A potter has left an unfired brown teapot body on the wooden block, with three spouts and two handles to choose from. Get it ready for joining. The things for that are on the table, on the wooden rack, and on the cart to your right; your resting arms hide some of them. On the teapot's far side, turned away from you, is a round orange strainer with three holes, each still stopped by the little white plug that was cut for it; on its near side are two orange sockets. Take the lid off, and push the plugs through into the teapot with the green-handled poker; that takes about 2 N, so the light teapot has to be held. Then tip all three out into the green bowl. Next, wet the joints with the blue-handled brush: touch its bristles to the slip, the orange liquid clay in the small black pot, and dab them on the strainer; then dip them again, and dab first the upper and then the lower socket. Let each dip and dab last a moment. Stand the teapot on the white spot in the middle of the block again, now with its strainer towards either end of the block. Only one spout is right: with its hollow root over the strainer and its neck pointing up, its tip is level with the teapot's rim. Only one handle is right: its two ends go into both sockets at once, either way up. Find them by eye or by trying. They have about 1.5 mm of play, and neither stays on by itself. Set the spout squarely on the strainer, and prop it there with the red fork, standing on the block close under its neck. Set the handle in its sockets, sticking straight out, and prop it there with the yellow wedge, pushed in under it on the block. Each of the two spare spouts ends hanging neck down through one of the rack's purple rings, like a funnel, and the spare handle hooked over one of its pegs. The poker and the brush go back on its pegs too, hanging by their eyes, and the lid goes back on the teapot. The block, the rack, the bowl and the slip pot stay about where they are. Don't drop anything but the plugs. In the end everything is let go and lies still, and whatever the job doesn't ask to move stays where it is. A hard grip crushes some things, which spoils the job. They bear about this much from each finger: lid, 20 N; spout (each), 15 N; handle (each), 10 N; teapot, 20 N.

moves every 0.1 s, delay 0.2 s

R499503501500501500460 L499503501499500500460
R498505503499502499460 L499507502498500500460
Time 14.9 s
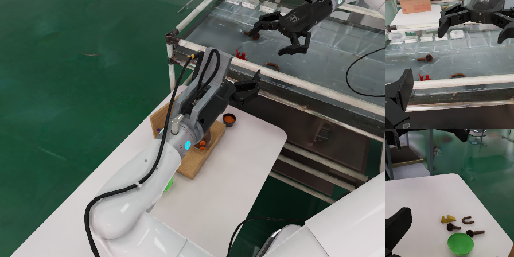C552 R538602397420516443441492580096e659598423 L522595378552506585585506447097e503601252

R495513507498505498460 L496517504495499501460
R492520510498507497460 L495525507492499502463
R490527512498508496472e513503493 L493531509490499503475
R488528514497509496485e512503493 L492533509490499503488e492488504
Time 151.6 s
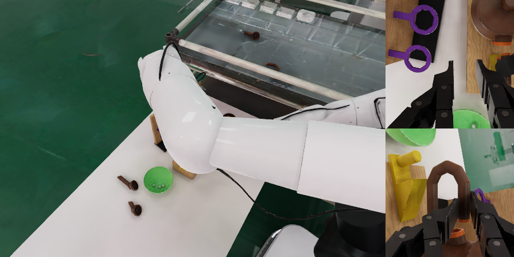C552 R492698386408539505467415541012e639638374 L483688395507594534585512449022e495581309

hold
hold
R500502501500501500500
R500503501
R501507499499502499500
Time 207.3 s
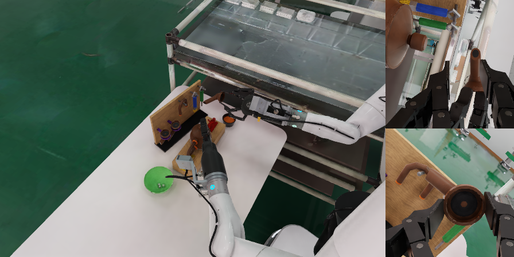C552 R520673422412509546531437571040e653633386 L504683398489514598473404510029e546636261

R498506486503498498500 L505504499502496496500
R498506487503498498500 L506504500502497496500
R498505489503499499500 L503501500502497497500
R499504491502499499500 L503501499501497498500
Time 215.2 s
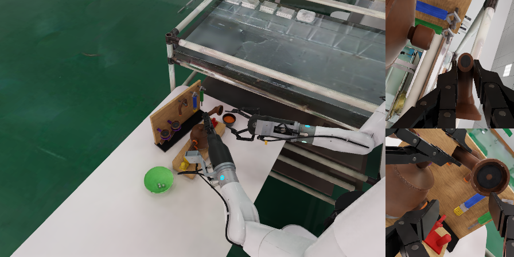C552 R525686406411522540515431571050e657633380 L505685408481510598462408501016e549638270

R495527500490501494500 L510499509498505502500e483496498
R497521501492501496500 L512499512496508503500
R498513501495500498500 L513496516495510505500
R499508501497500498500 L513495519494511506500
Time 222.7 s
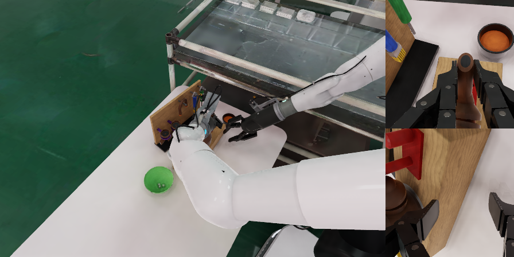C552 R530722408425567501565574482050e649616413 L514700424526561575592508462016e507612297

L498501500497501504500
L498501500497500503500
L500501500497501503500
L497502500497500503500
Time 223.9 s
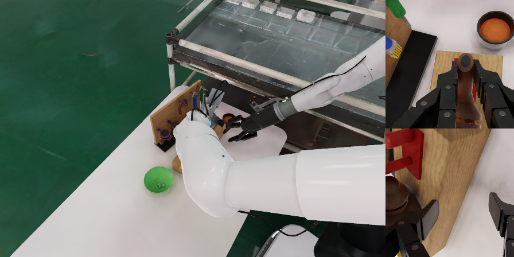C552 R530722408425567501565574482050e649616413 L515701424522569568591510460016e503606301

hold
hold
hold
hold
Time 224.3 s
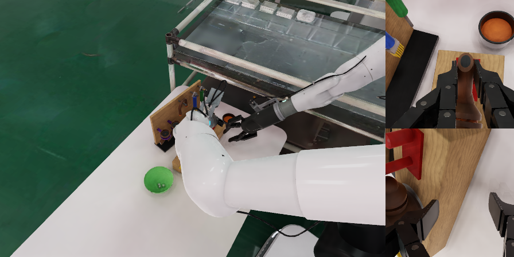C552 R530722408425567501565574482050e649616413 L514701424522570569591510461016e503606301

hold
hold
L500500500499500501500
hold
hold
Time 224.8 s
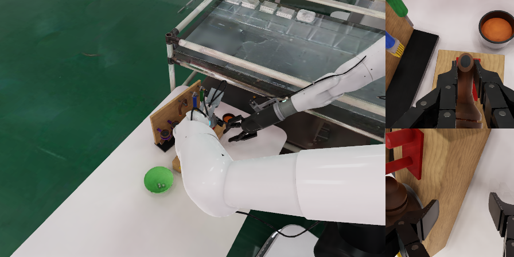C552 R530722408425567501565574482050e649616413 L514701424521570568591510461016e503605301

L500502499499500501500
hold
L500500500499500502500
hold
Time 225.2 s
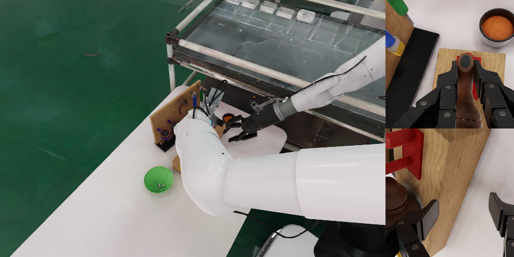C552 R530722408425567501565574482050e649616413 L514702424521571568591511461016e502605301

hold
hold
hold
hold
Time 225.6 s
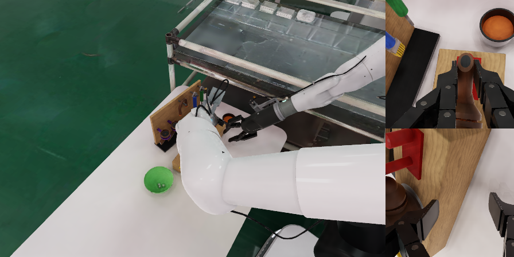C552 R530722408425567501565574482050e649616413 L514701424520571567591512460016e502604302

hold
hold
hold
R500500500501501500460
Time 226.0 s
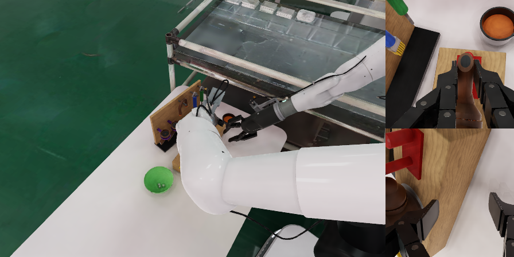C552 R530722408425567501565574482050e649616413 L514701424520571567591512461016e502604302

R500500500503501501460
R500500499506502503468
R502501499508503504486
R504501498511505504500
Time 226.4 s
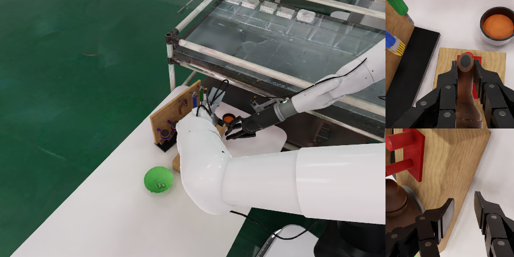C552 R530722409425566505564575484016e651618410 L514701424520571567591512461016e502604302

R504499499513506504500
R503495501514508504500
R503492504515510503500
R502484511513512503500
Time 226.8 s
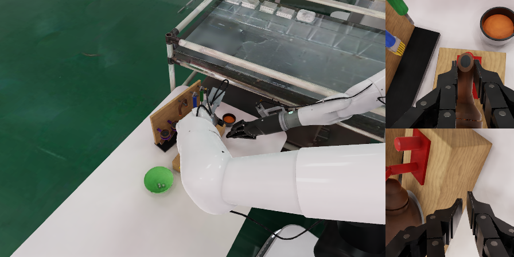C552 R532722411422559521559580493006e657628394 L514701424520571567591512461016e502604302

R501477517512513504500
R494471528506513506500
R488471533500512508500
R480478535494510509500
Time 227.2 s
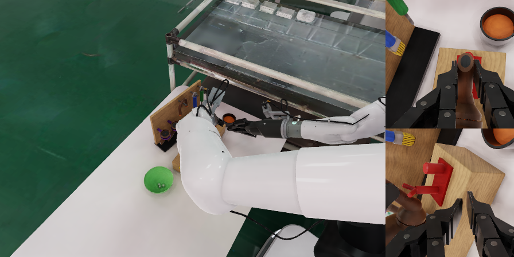C552 R532715417425550543555584498006e656634378 L514701424520571567591512461016e502604302

R476488531490506507500
R485495517493503504500
R489498514495502502500
R486505509492501501500
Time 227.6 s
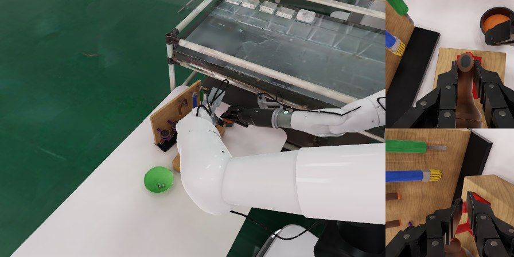C552 R525708429426547548545588485006e651635380 L514701424520571567591512461016e502604302

R486506510494501501500
R492510506497501500500
R496514500
R496510498e491502499
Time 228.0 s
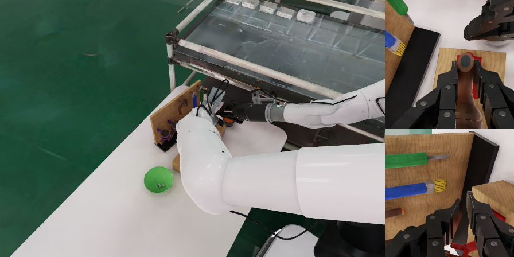C552 R521711433426550545544587477006e647634384 L514701424520571567591512461016e502604302

R497508497e493501501
R497504498
R498503499
R497502497
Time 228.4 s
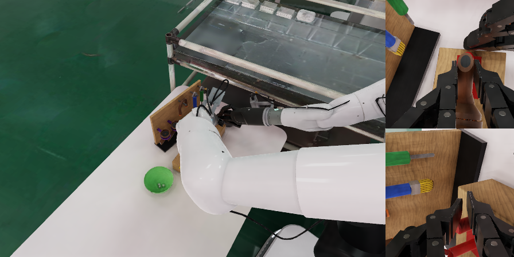C552 R520715432426550545544586475006e644635384 L514701424520571567591512461016e502604302

R497500497
R498499497
R499499498
R499499498e497498506
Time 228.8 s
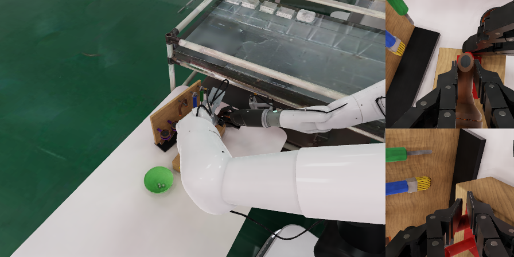C552 R519716431426550545544587476006e643636383 L514701424520571567591512461016e502604302

R498499498e496498507
R498498500
R499498500
R499499499
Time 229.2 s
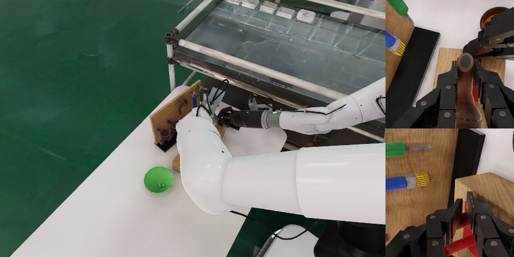C552 R518716429426550545544587476006e642635384 L514701424520571567591512461016e502604302

R498499498
R498499498
hold
Re497498506
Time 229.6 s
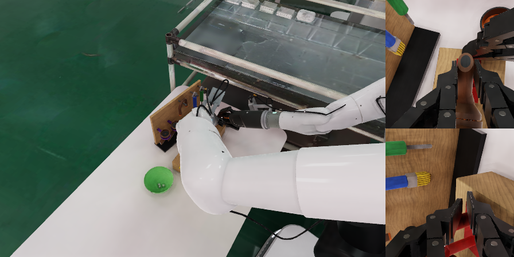C552 R518716429426550545544587476006e642635384 L514701424520571567591512461016e502604302

Re497498506
hold
hold
hold
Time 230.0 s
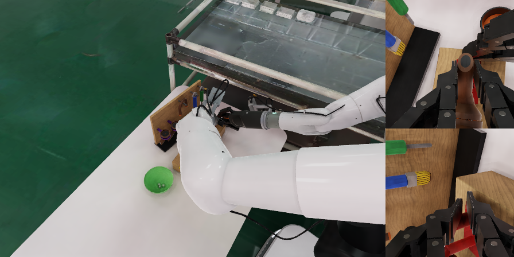C552 R518716429426550545544587476006e641635385 L514701424519571567591512461016e502604302

hold
hold
hold
hold
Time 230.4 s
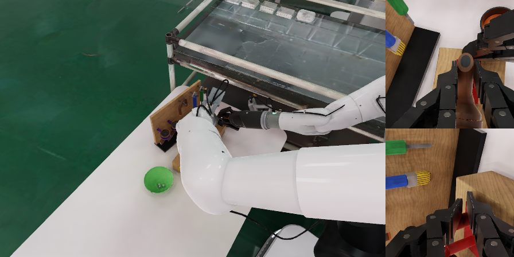C552 R518716429426550545544587476006e641635385 L514701424519571567591512461016e502604302

R500499501
R501499503
R503497505
R504496507
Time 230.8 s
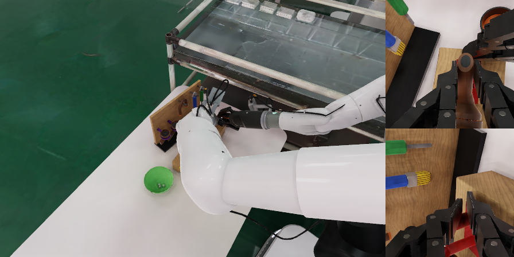C552 R518716429426550545544587476006e641635385 L514701424519571567591512461016e502604302

R504493507 L500500500500500500515
R503491505 L500500500500500500515
R502491504 L500500500500500500510
R502492504
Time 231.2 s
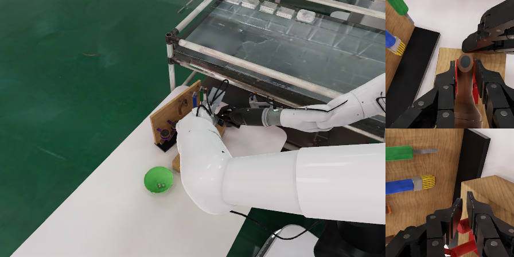C552 R519714431426550545544587476006e643634388 L514701424519571567591512461023e502604302

R502494504e500496509
R502495504e500496510
R502494504
R502493504
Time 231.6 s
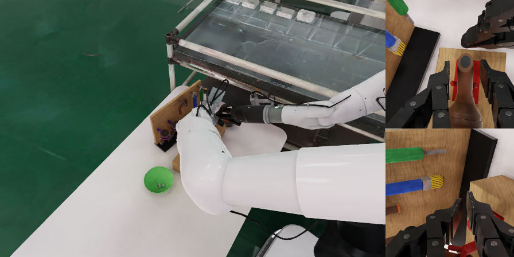C552 R519711431426550545544587476006e644633390 L514701424519571567591512461029e502604302

R502496503
R502499503
R501501502
hold
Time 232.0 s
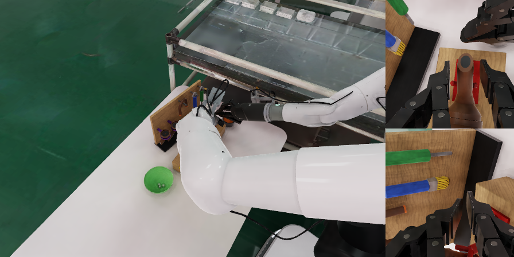C552 R520709432426550545544587476006e644632392 L514701424519571567591512461029e502604302

hold
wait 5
R502498498500500501538 L500499499
R503497497501500501538 L500498497
R508495490503498502528 L498495494
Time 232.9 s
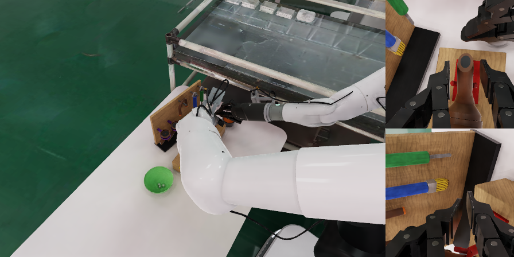C552 R520709432426550545544587476011e645632392 L514701424520571567591512461029e502603301

R511491486504497504510 L497493493
R515492476504494504500 L496492493
R516491469504491505500 L497493492
R511495479502494503500 L498496495
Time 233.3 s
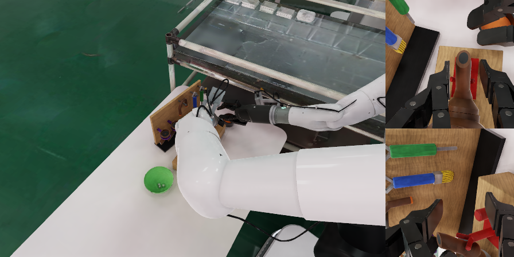C552 R523706428422544545540590480043e649632389 L513699422520571567591512461029e500602299

R512500478502492501500 L497495494
R513496471501489503500 L497491492
R514501474502490501500 L496492493
R515503477502491500500 L494489489502502500515
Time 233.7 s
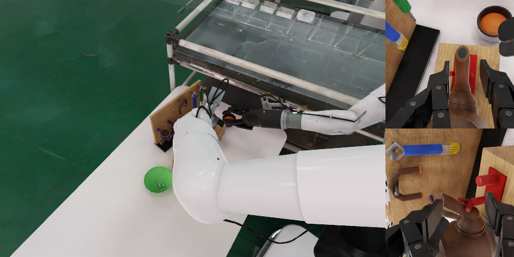C552 R526702418415538537535592486043e657630388 L513696419520571567591512461029e498600296

R515501473501489502500 L493483485504504500515
R516504477501490501500 L488482477506503499510
R513503485502492501500 L488482472507504499500
R507500491501495501500 L490489474505502498500
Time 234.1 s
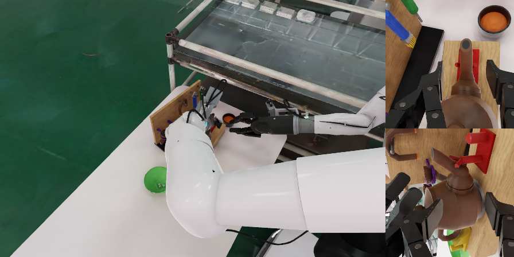C552 R532703407410536525534593491043e662627391 L510690415522568570589516457043e496599289

R505501495501497500500 L489493474504500498500
R503500497 L490496469505500499500
R503500497 L487499463505500499500
R502501498500499500500 L493500477503500499500
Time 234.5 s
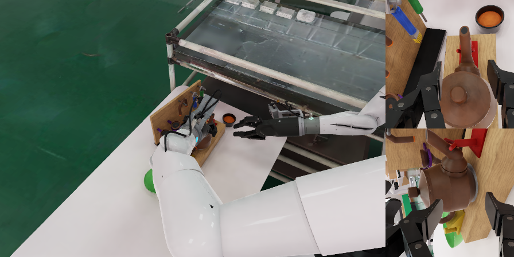C552 R535703403408534519534594493043e663625394 L506685405525562575587519455044e497601276

R502501498 L492502478503498498500
L492503473504498499500
L488510462503497498500
L493505477502498499500
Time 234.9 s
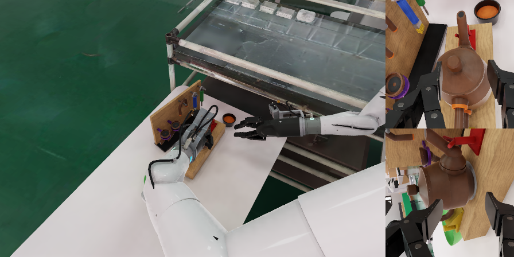C552 R535704402408534519534594493043e663625394 L503684396526557578587522455044e500604267

L494505478502497498500
L494504476503497499500
L492510470502496498500
L494506479502497499500
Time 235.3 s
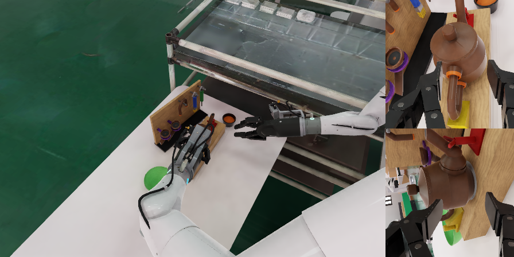C552 R535703402408534519534594494043e663625394 L499687383523553581588523459044e504606258

L496504484501497499500
L497503487
L497503488501498499500
L497502490
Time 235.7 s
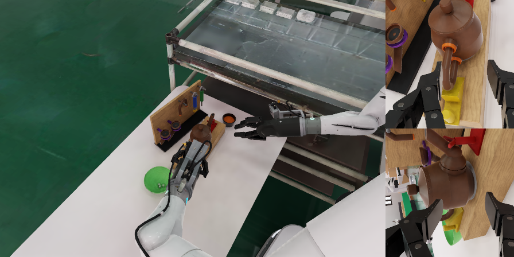C552 R535703402408534519534594494043e664625394 L496689375521552583590523463044e507608253

L498503491
L497502493501499500500
L498501495
L500502495
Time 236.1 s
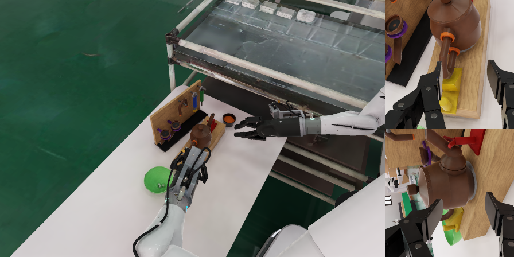C552 R535703402408534519534594494043e664625394 L495690371519551584591523465044e509609251

L499501495501499499500
L498501494
L500500497
L501499500
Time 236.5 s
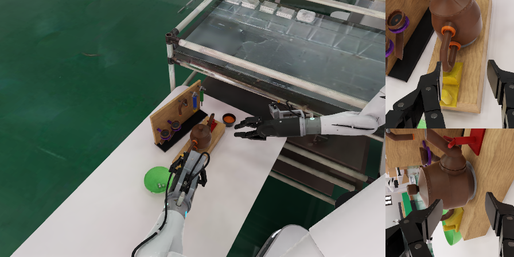C552 R535703402408534519534594494043e664625394 L494691369519550585591523466044e510609251

hold
hold
hold
hold
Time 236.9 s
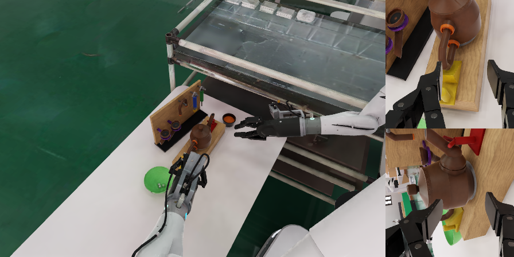C552 R535703402408534519534594494043e664625394 L494691368519550585591523466044e510609250

hold
hold
hold
hold
